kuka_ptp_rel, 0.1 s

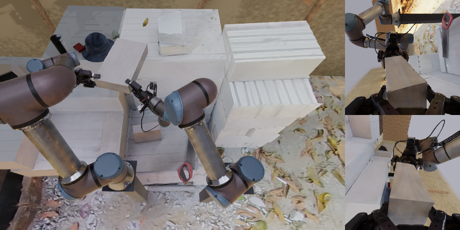R joints 126 -39 106 -253 -72 86, 460 291 707, 59 80 10, -15 -1 99, 77. L joints 118 -60 91 -59 -153 74, 482 450 707, 8 -97 -21, 13 22 -97, 79. Camera -199 48 1537, 49 -1 -87, 2 -100 2

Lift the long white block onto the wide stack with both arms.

R: PTP_REL {A1 0.01, A2 -0.29, A3 0.68, A4 -0.20, A5 0.46, A6 0.13}
R: GRIP(33.7)
L: PTP_REL {A1 0.34, A2 -0.77, A3 1.28, A4 -0.65, A5 -0.11, A6 -0.13}
L: GRIP(38.0)
